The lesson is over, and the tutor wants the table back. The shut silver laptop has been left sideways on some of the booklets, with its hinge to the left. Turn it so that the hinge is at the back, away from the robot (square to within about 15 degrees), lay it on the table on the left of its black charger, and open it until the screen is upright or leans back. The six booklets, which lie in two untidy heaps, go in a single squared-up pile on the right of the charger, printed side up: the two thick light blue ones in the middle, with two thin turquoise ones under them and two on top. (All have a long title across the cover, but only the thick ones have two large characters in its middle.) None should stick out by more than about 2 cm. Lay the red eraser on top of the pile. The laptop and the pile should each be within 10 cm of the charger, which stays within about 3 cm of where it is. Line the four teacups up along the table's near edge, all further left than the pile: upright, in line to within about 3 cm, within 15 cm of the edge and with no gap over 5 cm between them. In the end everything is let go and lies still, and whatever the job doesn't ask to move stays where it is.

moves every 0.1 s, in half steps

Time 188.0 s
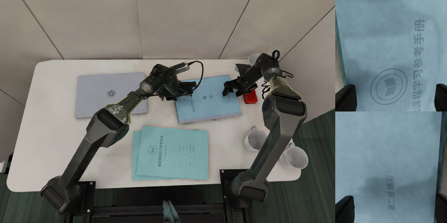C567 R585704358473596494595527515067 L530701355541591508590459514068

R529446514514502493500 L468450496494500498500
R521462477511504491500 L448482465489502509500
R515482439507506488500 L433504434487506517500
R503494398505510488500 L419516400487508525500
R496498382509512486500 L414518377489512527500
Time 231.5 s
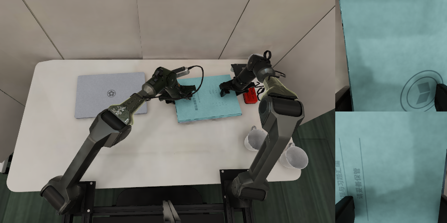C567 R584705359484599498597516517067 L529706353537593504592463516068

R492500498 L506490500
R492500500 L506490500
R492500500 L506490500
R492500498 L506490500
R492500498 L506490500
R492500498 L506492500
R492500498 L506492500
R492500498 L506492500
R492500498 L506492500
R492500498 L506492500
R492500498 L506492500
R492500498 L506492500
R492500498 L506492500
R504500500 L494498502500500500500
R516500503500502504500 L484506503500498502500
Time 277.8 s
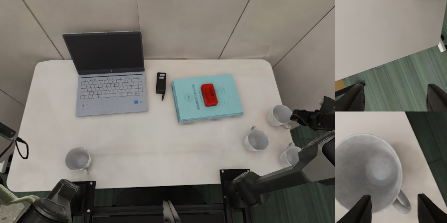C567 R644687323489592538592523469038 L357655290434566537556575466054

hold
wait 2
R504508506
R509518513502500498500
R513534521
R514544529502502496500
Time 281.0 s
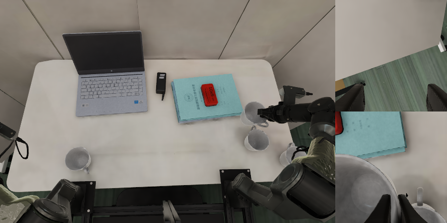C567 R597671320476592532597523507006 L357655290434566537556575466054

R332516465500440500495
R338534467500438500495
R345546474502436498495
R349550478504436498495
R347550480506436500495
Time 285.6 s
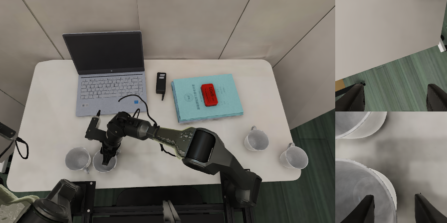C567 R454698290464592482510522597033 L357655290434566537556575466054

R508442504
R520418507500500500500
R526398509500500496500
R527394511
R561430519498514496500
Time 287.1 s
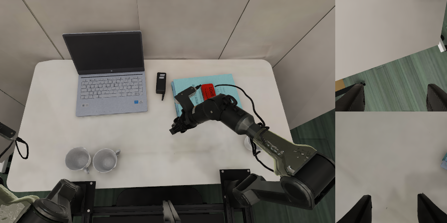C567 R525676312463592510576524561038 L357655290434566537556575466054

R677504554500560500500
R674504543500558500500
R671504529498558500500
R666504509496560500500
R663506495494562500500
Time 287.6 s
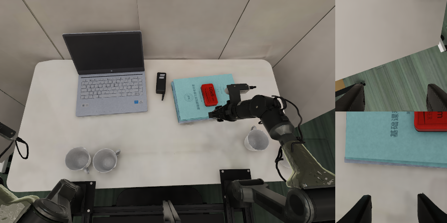C567 R561675321472592528595523520038 L357655290434566537556575466054

R658506474494564500500
R652506462494566502500
R647506442496568502500
R642506427496572502500
R635508407496574502500
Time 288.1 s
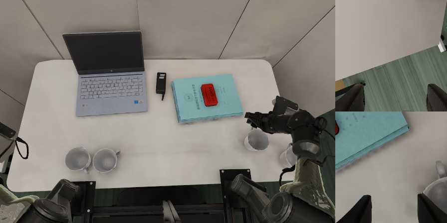C567 R594674312490592537592523469038 L357655290434566537556575466054

R632508393496576502500
R627508379496576504500
R623506372496576504500
R621506368498576504500
R621506368498576504500
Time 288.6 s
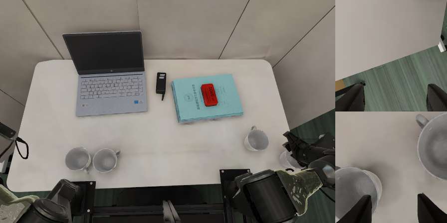C567 R622674286512593535559521422038 L357655290434566537556575466054

R610514388498568502500
R599528405498558502500
R565550443500538502500
R539568474500520500500
R518562495502508500500
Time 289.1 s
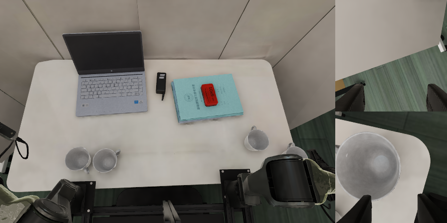C567 R637681273520594528532521408038 L357655290434566537556575466054

R506552500
R504532500
R500522500
R500514500
R498514500
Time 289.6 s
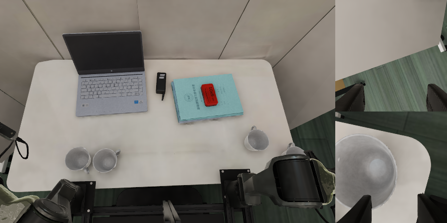C567 R637685273521593529532521408038 L357655290434566537556575466054

R498514500
R498512500
R498510500
R498506500
hold
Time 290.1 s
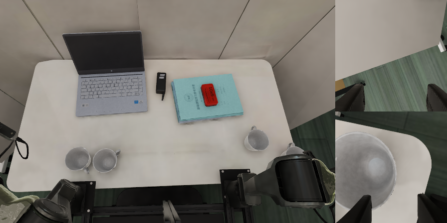C567 R637686273520594529531522407038 L357655290434566537556575466054

hold
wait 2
R508510502
R514520505500502500500
R524534509
R527546513500504500500
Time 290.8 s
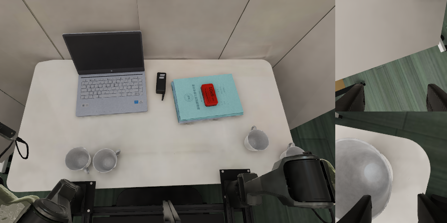C567 R639690273520594529529522407038 L357655290434566537556575466054

R523550517
R519550519
R513538515500500498496
R509528511
R504514508500498498464
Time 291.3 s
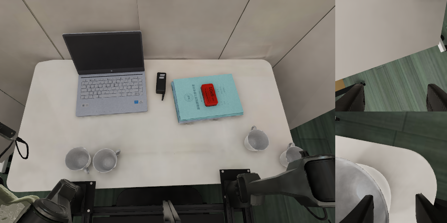C567 R643699276520594528528522406027 L357655290434566537556575466054

R502506506500498498465
R500500504500498500481
R500500502498498500494
R500500502498498500494
R500500502500498500494
R506488500500500494494
R510476503501500490494
R508448500500500492494
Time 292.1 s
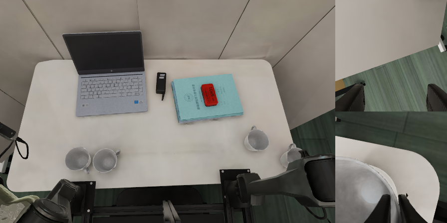C567 R643699276522593528529522407006 L357655290434566537556575466054

R504420500
R502392502500500500495
R496378504
R475382513500492504495
R457392522500486504495
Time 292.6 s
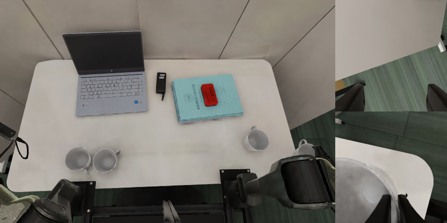C567 R643680277521594528531521407006 L357655290434566537556575466054

R413420545500466504495
R378442568500450502495
R357460583502434500495
R347472586500426500495
R349482586500420500495
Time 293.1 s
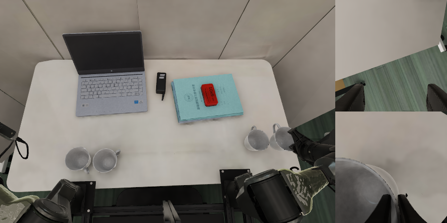C567 R618670292507594534566521428006 L357655290434566537556575466054

R351488584500416500495
R350496576500416500495
R346504568500416500495
R341514552502416500495
R342520542504418500495
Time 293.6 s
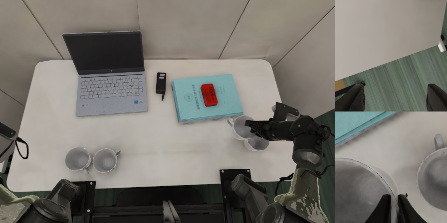C567 R586672306484594530596522483006 L357655290434566537556575466054

R344530528504420500495
R345536518502422500495
R346546500502426500495
R346550490502428500495
R347548482502432500495
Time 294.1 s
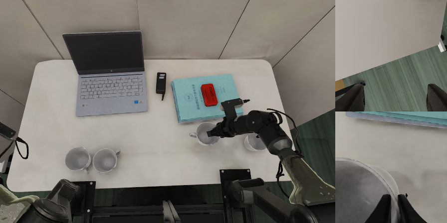C567 R554682306471594515589522539006 L357655290434566537556575466054

R345536478504434502495
R339520473504440504495
R333506473504442504495
R329492475504448506495
R327488473504452506495
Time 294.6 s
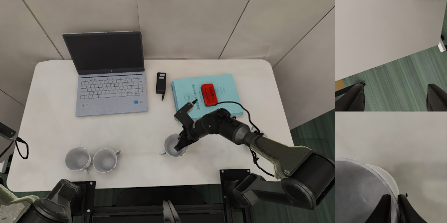C567 R522688299467595500562522575006 L357655290434566537556575466054

R330490467502458504495
R330492465502460504495
R338496463502464504495
R344500460500466502495
R391510470500478502495
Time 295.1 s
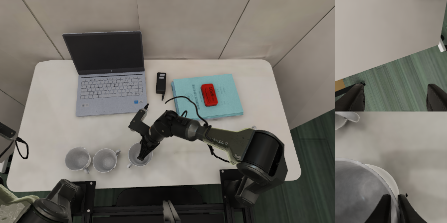C567 R488691292467594491538522590006 L357655290434566537556575466054

R437520481500488502495
R474522493
R486518501
R488510505502500506495
R490506503
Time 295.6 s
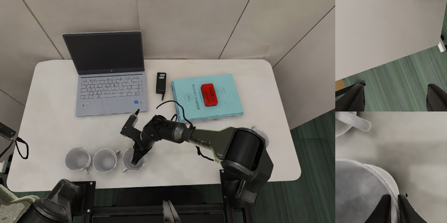C567 R484698290469594489535522591006 L357655290434566537556575466054

R492504502
R494502504
R494498504
R496498502
R496498502
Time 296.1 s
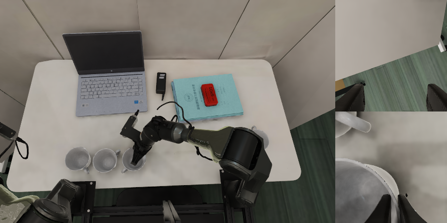C567 R484699290468594489534522591006 L357655290434566537556575466054

R496498504
R498498504
R498498504
hold
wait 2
R498498502502502500529
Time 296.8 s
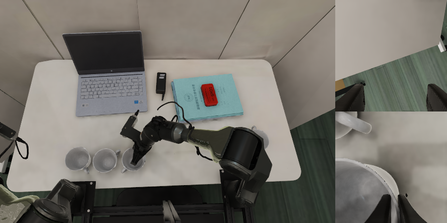C567 R483699290467594489534522591010 L357655290434566537556575466054

R498498500502500500529
R500500500500500500519
R504500498
R504500498
R504500496
R504500496
R502488498500500500500
R498476502502500504500
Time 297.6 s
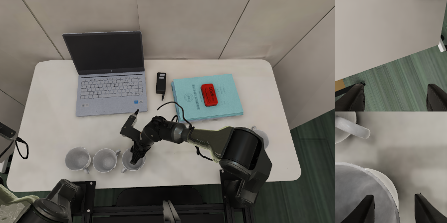C567 R483699291466594490535522591033 L357655290434566537556575466054

R506442504
R514410505500500500500
R522390505
R524384507500500496500
R553420523500514498500
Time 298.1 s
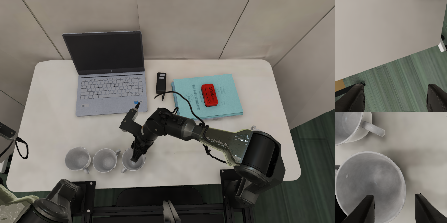C567 R485684291466594489534522591033 L357655290434566537556575466054

R582456538500528498500
R621480561502544500500
R648490574502554500500
R662490583504560502505
R664488587504562502505
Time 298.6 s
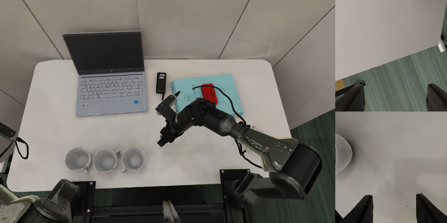C567 R514678303467594500563523574037 L357655290434566537556575466054

R662488581504562502500
R660490575506562502500
R657492558504560502500
R654492546504558500500
R651492528504560500500
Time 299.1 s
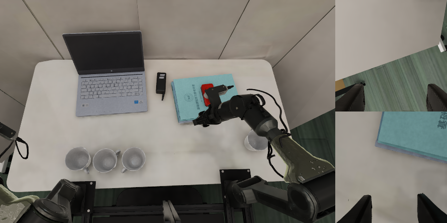C567 R547677316471594517590521538038 L357655290434566537556575466054

R650492512502562500500
R657494486502568500500
R664494467500574500500
R662494437500576502500
R653496416500576502500
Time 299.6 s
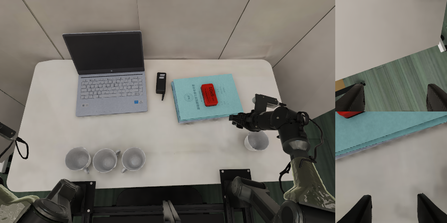C567 R578676313483594530597521491038 L357655290434566537556575466054

R644496397502574502500
R640496389502574500500
R619508402502564500500
R600520419502552500500
R560542455502530500500
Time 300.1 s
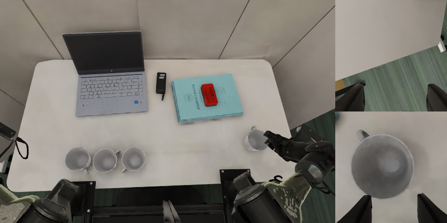C567 R607677292501594535578521441038 L357655290434566537556575466054

R529558484502514500500
R512554501
R510542507
R508522506
R506510504
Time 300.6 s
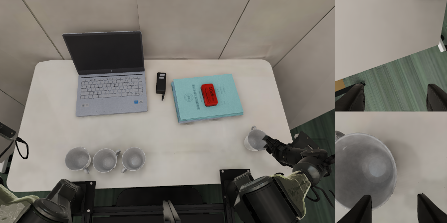C567 R609686290502594535575521438038 L357655290434566537556575466054

R506504504
R504502504
R504502504
R504502504
R502502504
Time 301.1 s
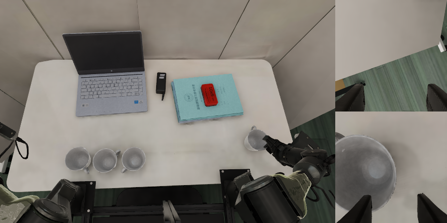C567 R609686291503593535575521438038 L357655290434566537556575466054

hold
hold
hold
hold
R502510504
R506520508
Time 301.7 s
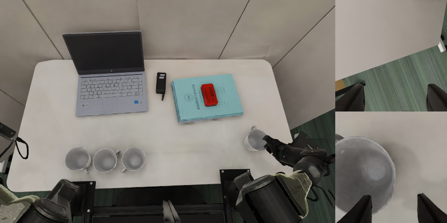C567 R609687291503593536575522438038 L357655290434566537556575466054

R509536515
R511548521500502498500
R509550523
R509548521
R505536516
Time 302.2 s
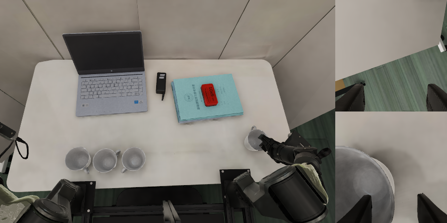C567 R611697295502594535574522437038 L357655290434566537556575466054

R505526512
R502512506500500500462
R502504502500500500462
R500500502500500500478
R500500500500500500495
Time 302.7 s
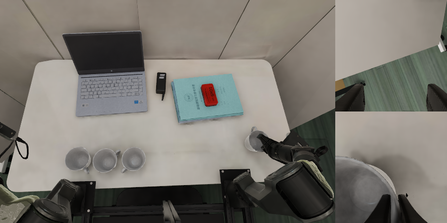C567 R611700296502594535574522437006 L357655290434566537556575466054

R500500500500500500495
R500500500500500500495
R504490504502500496495
R508482506507500490495
R504454504504500494495
R500428502500498498495
R471426514498480504495
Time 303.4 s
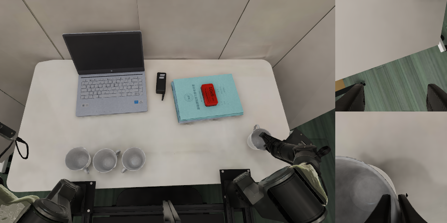C567 R612695297505593536575521437006 L357655290434566537556575466054

R440436527496460506495
R403458545498434504495
R385474560500416500495
R372482565502408498495
R368486567502404498495
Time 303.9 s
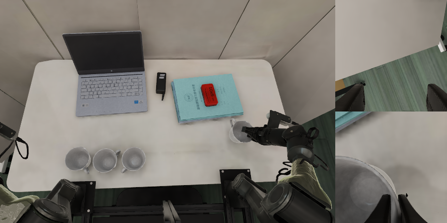C567 R593688305486594532595522478006 L357655290434566537556575466054

R361490547502404500495
R354490528500402500495
R350490502500402500495
R345490486500402502495
R343490470500404502495
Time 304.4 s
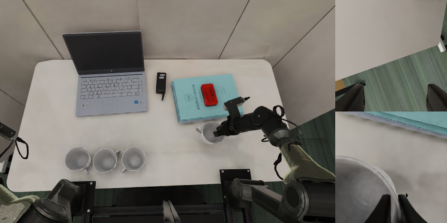C567 R561688310468594512583522552006 L357655290434566537556575466054

R342488462500404502495
R342488456502408502495
R344488454502412502495
R346490450500418502495
R347492446500422502495
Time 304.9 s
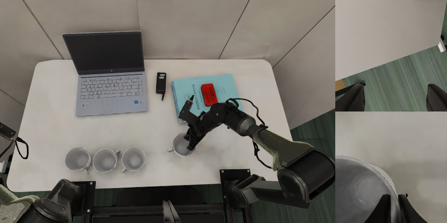C567 R529688301466594490534522591006 L357655290434566537556575466054

R353500442500428500495
R359508442500432500495
R404518459500454500495
R447524477500472502495
R480524493500488502495
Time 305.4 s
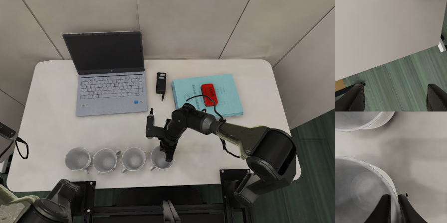C567 R508694292474594477499524597006 L357655290434566537556575466054

R488522503
R490516505
R494514502
R496508500
R498506500
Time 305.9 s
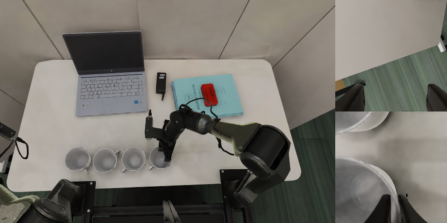C567 R507699293473594478497523597006 L357655290434566537556575466054

R498502500
R498502500
hold
R498496500
R498494502
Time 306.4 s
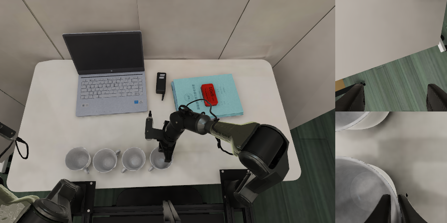C567 R507700293473594477497523597006 L357655290434566537556575466054

R498494502
R498494502
R498494500
R498494502
R498496502
R498496502
R498496502
R500496502
R500496502
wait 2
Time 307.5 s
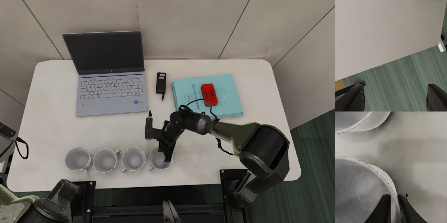C567 R507699293473593477497523597006 L357655290434566537556575466054

hold
hold
R500500500500500500529
R500500500500500500529
R500500500500500500519
hold
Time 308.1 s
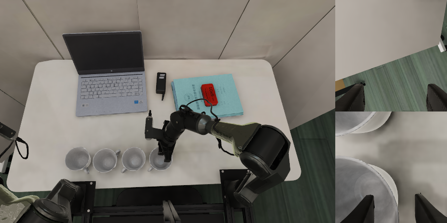C567 R506699293472593477497523597034 L357655290434566537556575466054

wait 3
R498490502502500502500
R496478506506500504500
R504446508504500502500
R513418511
R524400509496500496500
